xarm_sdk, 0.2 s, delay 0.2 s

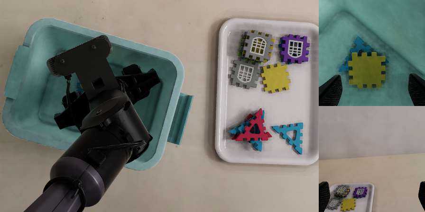R 188 -281 225, 99 11 -12, 9 -99 -12, 100. L 327 153 49, 31 16 -94, 46 -89 0, 75. Camera 264 103 729, 5 -6 -100, 3 -100 7
right.set_servo_cartesian([187.7, -281.4, 225.0, -135.2, -80.4, -39.1])
right.set_gripper_position(850)
left.set_servo_cartesian([327.4, 153.1, 49.4, 179.8, -20.3, 27.6])
left.set_gripper_position(637)

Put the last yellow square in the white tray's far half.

right.set_servo_cartesian([187.7, -281.5, 225.3, -135.4, -80.6, -38.9])
left.set_servo_cartesian([326.0, 159.7, 45.5, 181.3, -20.5, 27.5])
left.set_gripper_position(647)
